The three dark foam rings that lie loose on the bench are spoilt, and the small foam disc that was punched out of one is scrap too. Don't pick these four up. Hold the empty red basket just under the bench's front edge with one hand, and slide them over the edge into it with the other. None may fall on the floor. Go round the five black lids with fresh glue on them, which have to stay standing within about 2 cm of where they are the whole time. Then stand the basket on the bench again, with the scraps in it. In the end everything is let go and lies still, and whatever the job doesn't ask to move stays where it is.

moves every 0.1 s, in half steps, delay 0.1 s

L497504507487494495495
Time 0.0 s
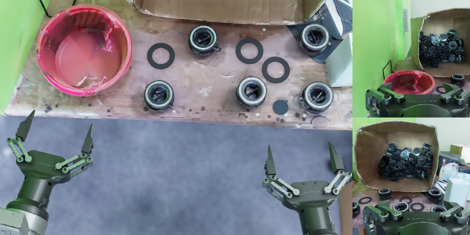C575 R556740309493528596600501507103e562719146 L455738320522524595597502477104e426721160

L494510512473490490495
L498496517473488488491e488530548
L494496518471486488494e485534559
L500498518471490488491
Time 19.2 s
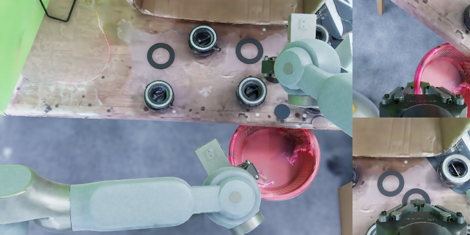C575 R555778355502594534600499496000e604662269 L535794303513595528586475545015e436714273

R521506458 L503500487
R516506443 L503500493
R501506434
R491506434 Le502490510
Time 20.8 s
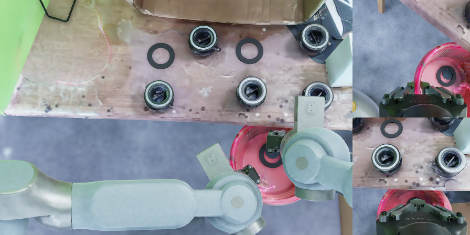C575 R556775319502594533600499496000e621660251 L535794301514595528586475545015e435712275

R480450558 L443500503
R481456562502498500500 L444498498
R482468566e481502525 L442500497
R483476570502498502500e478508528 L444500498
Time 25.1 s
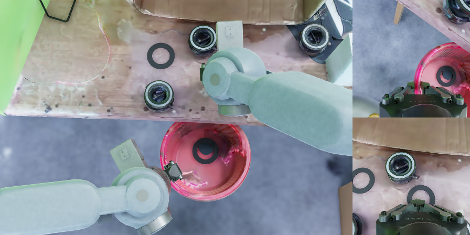C575 R524778352500594535600498504000e588661279 L499794303513595528586475545015e401704267

R477506427496494501500e522516487
R491506424e532518480
R497506425
R494506428
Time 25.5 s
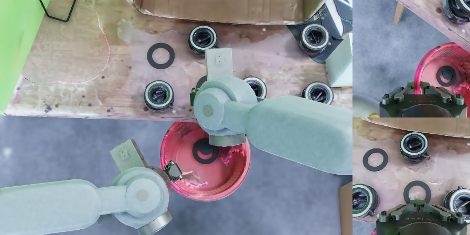C575 R520778339499594535600499507000e592663277 L499794303513595528586475545015e401704267

R496506429
R499506433
R499508433
R499506433e523520483
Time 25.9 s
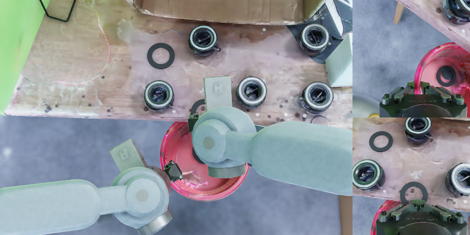C575 R519778327498594535600499507000e596663275 L499794303513595528586475545015e401704267

R495486458498496500500e519510485
R486458493
R482444527502498500500
R480446539502498500500
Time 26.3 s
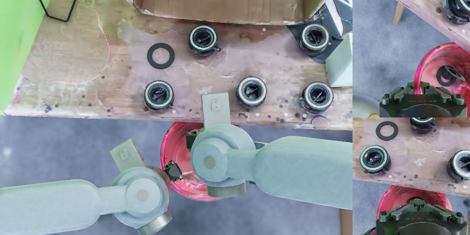C575 R518775320498594533600499509000e598663273 L499794303513595528586475545015e401704267

R473452551500496502500
R476458557
R473468564502498500500e475502516
R472476564e471510517
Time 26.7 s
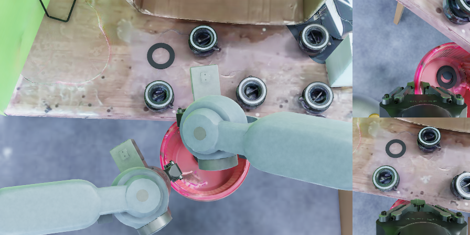C575 R513766329497594533599499512000e594660276 L499794303513595528586475545015e401704267

R471488562502498500500
R472494564
R472500564500498502500
R472502566
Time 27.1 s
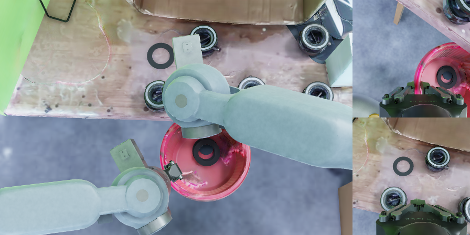C575 R506764341496594533599499515000e586661280 L499794303513595528586475545015e401704267

R476512565
R473516564502500500500
R478524554
R486524544
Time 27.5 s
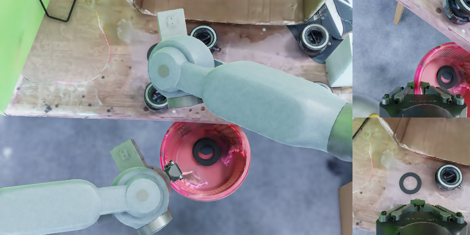C575 R500767353495594534599499516000e577663283 L499794303513595528586475545015e401704267

R491524533
R499514521
R498512517
R496512517
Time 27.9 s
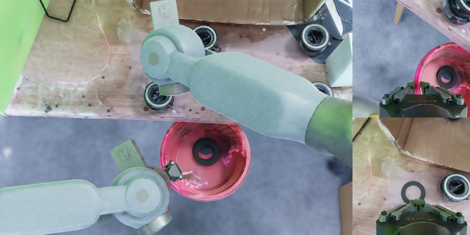C575 R497771358495594534599499516000e571666285 L499794303513595528586475545015e401704267

R495514513
R499512513
R499512513
R496510511
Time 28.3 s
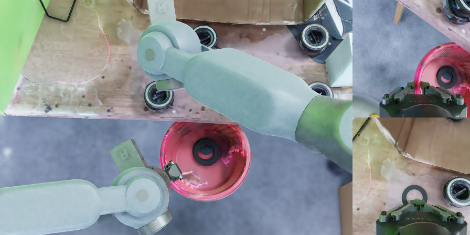C575 R496773361495594534599499516000e568668285 L499794303513595528586475545015e401704267

R496510511
R498508511
R501506506
R503502503
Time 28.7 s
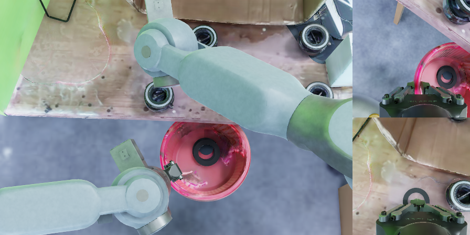C575 R495775362496594534599499516000e565669285 L499794303513595528586475545015e401704267

hold
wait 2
R498510500
R496520501
R498524500
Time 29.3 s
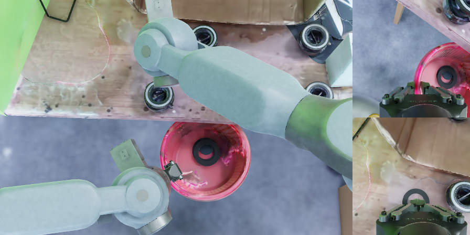C575 R495776363496594534599499516000e565669285 L499794303513595528586475545015e401704267

R502518502
R515508494
R525506482
R542506468
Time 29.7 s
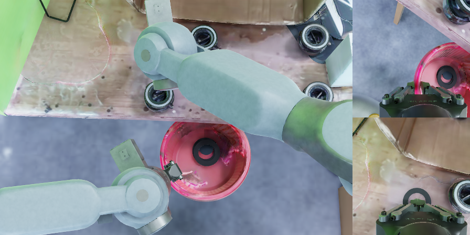C575 R495778362495594534599499516000e566671285 L499794303513595528586475545015e401704267

R552506457498504498500
R557508454
R555508453498504498500
R557506452498504498500
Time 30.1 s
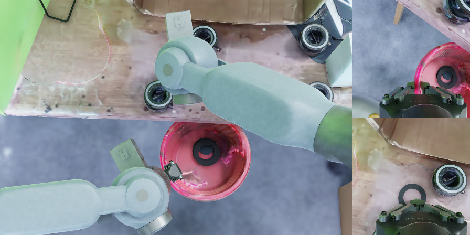C575 R504778356496594535599499513000e576669283 L499794303513595528586475545015e401704267

R556506448498504498500
R548506442498504498500
R541506437498504500500
R534508433
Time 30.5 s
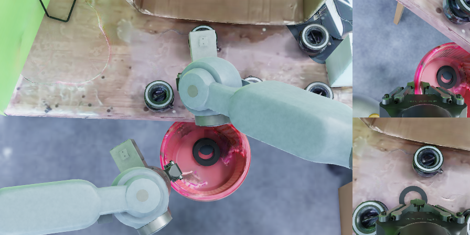C575 R514778347498594535600499510000e587668278 L499794303513595528586475545015e401704267

R533508431498502498500e551512470
R519506430e539518473
R505506431
R497508431
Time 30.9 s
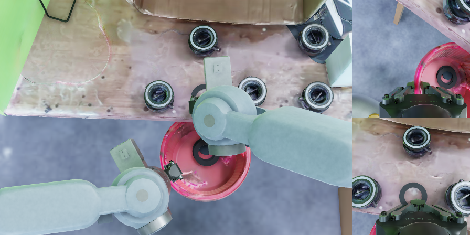C575 R520778336499594535600498508000e595669273 L499794303513595528586475545015e401704267

R495508433
R497508433
R497508431
R502486446e522508481
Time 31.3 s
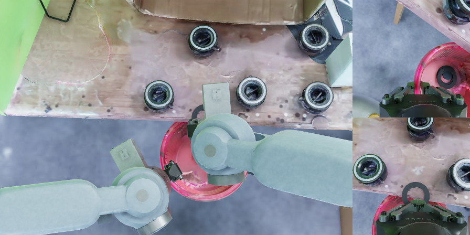C575 R519779324498594534600499508000e599670271 L499794303513595528586475545015e401704267

R505460470e527496482
R510444491
R514440497
R520438506
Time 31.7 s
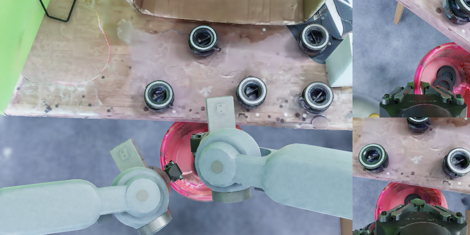C575 R521772317499594533600498509000e604669268 L499794303513595528586475545015e401704267

R524440505
R528442504
R528442506e531480474
R528444508e531482472
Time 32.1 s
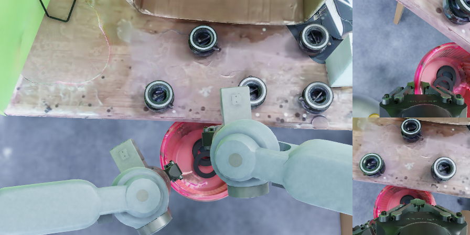C575 R526761318499594533600498509000e609663264 L499794303513595528586475545015e401704267

R530444505
R517464504
R505484505
hold
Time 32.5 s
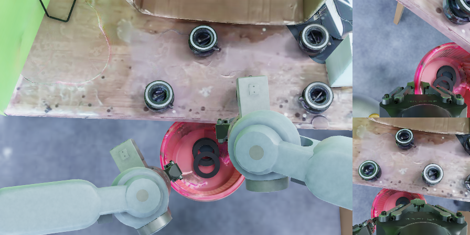C575 R530753319498594534600499509000e613660260 L499794303513595528586475545015e401704267

hold
L481500482
L461500466
L450502450
L451498448
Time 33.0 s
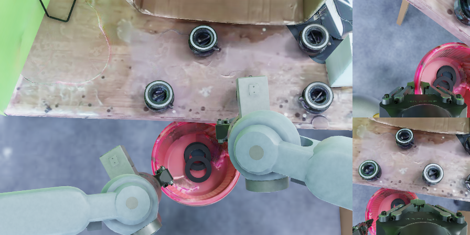C575 R530753319498594534600499509000e613660260 L493794299513595528586475545015e396702264

L450494450
L450492452e448488452
L450478468e448480452
L448466479
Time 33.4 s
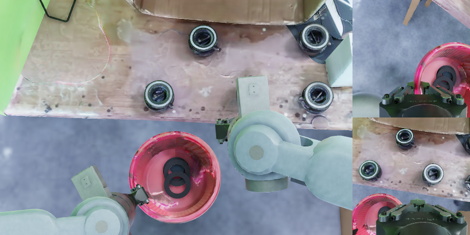C575 R530753319498594534600499509000e613659260 L482793291513595528586475545015e386698256

L450456495
L451454499
L454450504
L454446506
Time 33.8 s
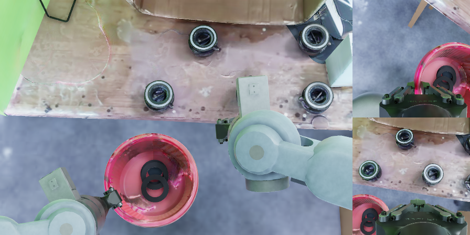C575 R530753319498594534600499509000e613659260 L470786289513595528586475545015e375689249

L457444508
L459442509
L463440510
L466438512e473460463
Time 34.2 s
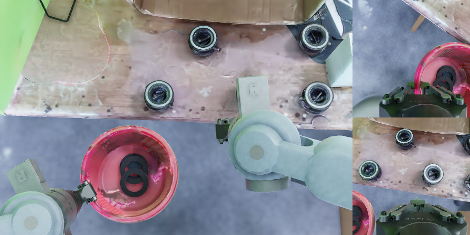C575 R530753319498594534600499509000e613659260 L460775291513595527586475545015e368678242

L468440520e478464466
L466444522
L468450538502494502490
L471456552502486502490
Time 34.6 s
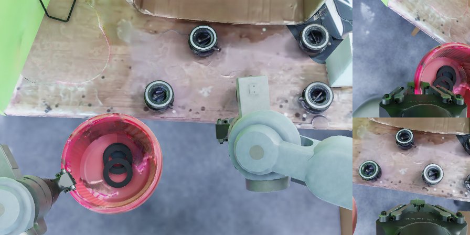C575 R530753319498594534600499509000e613659260 L453764295513595528585475546015e363671237

L477472561500474500490
L477482571502466500490
L488492573502466500490
L488496574500464500490
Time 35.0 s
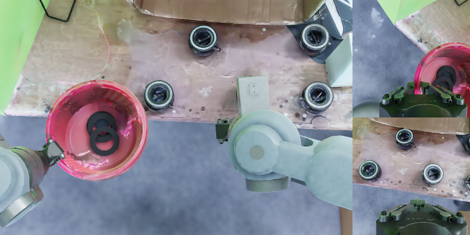C575 R530753319498594534600499509000e613659260 L448758307507595530575475561015e365672240

L493498576500464500490
L491498576500464500490e533542544
L495498575500470500490e535538543
L496500573500474500490
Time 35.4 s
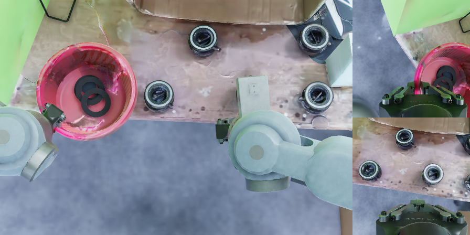C575 R530753319498594534600499509000e613659260 L446758322500595531558475578015e371679249

L498500570500480500490
L500498564500484500490
L501500547500488502490
L504510534502492502490
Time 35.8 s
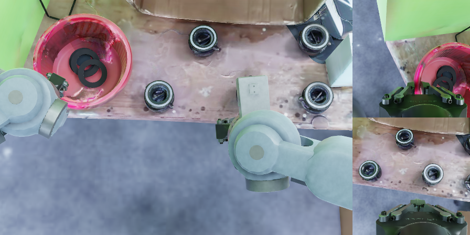C575 R530753319498594534600499509000e613659260 L446758334495595530547475585015e377683257

L505520521
L503522514500498500490
L503518512498498500490
L503514512
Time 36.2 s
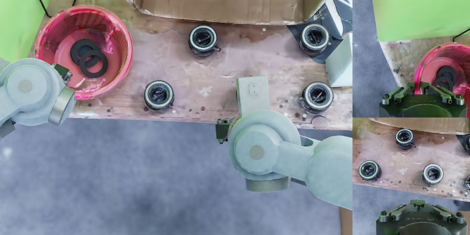C575 R530753319498594534600499509000e613659260 L447761339494595531544475586015e380685260

L504508507e504494509
L501508504e499492504
L500510502
L500516498
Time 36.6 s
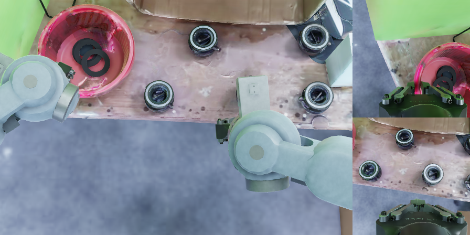C575 R530753319498594534600499509000e613659260 L448763340494595531544475586015e381685261

L502514498
L502508498
hold
hold
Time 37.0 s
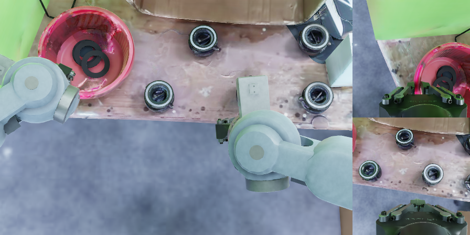C575 R530753319498594534600499509000e613659260 L447765340494595531544475586015e381685261

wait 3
L502502498500498500528
L502502498500498500528
L502502498500500500524
L500500500500500500508
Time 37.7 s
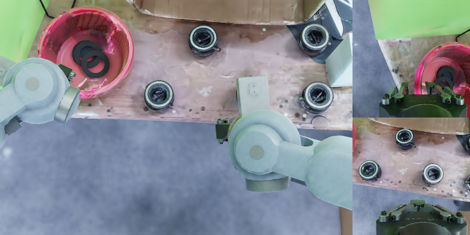C575 R530753319498594534600499509000e613659260 L447765340494595531543475587038e381686261

hold
hold
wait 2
L503474493
L503450485
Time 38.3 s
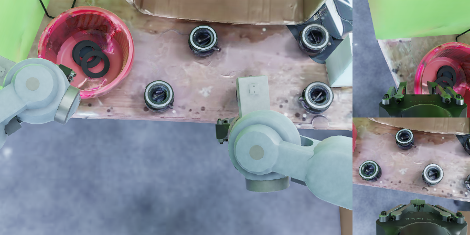C575 R530753319498594534600499509000e613659260 L448764339493595530543475587042e381685261

L508430480
L510424473
L517424467
L518428463
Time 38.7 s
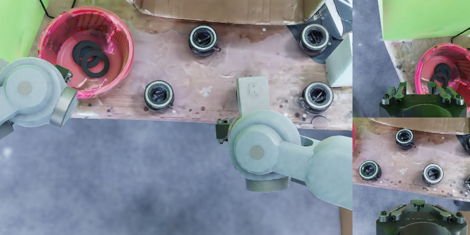C575 R530753319498594534600499509000e613659260 L449752334493595530543476587042e379681261

L513458476
L505484495
hold
hold
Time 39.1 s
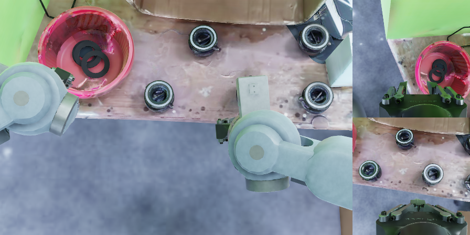C575 R530752319498594534600499509000e613659260 L451744331494595531543475586042e378678261

hold
hold
hold
hold
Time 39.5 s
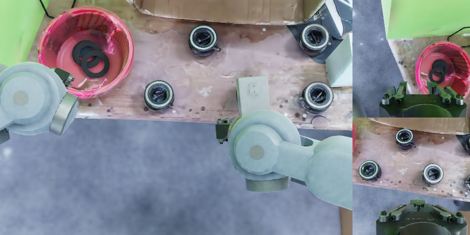C575 R530752319498594534600499509000e613659260 L451744330494595531543475587042e378678261

hold
hold
hold
hold
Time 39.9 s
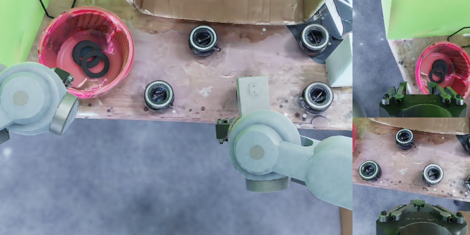C575 R530752319498594534600499509000e613659260 L451744330494595531543475587042e378678261

hold
hold
hold
hold
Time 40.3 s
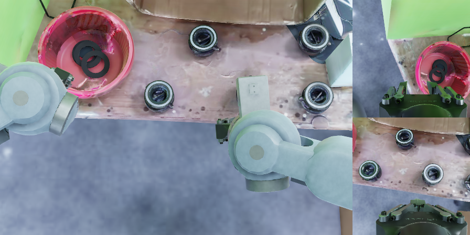C575 R530752319498594534600499509000e613659260 L451744330494595531543475587042e378678261

done
